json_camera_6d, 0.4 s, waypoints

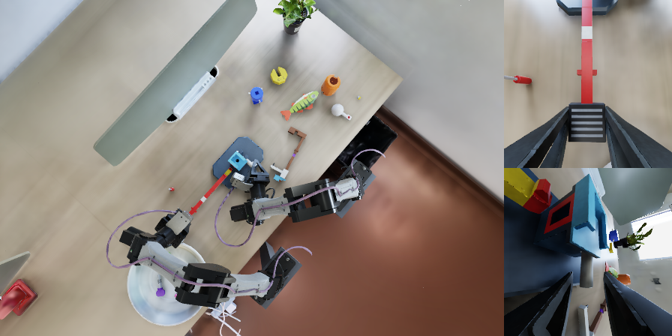R 8 -8 1135, -11 -88 46, 31 -47 -82, 41. L -250 195 1107, 35 -30 89, 75 66 -7, 44. Camera 1176, 0 -10 -100
{"right": {"position": [0.008, -0.008, 1.135], "rotation": [-0.943, -0.051, -0.329, 0.314, -0.470, -0.825], "gripper": 0.041}, "left": {"position": [-0.250, 0.195, 1.107], "rotation": [0.568, -0.686, -0.454, 0.746, 0.663, -0.067], "gripper": 0.044}}

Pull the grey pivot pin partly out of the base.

{"right": {"position": [0.000, -0.007, 1.128], "rotation": [-0.809, -0.210, -0.549, 0.531, -0.662, -0.529], "gripper": 0.050}, "left": {"position": [-0.250, 0.195, 1.108], "rotation": [0.567, -0.687, -0.455, 0.747, 0.661, -0.067], "gripper": 0.000}}
